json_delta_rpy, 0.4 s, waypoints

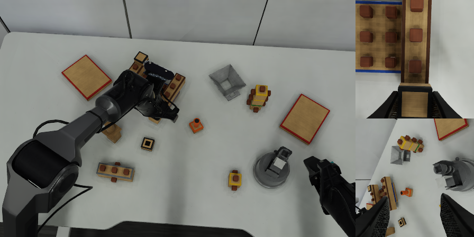R 231 -267 274, 73 20 -66, -50 -51 -70, 50. L 428 85 77, 23 -11 -97, -43 -90 0, 31. Camera 28 -14 943, 40 4 -92, 9 -100 0

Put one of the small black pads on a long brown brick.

{"right": {"position": {"x": -0.3, "y": 0.2, "z": -0.5}, "rotation": {"roll": 0.0, "pitch": 0.0, "yaw": 0.2}}, "left": {"position": {"x": -1.1, "y": 0.8, "z": -4.0}, "rotation": {"roll": -0.6, "pitch": 0.2, "yaw": 0.6}, "grip": 0.00}}
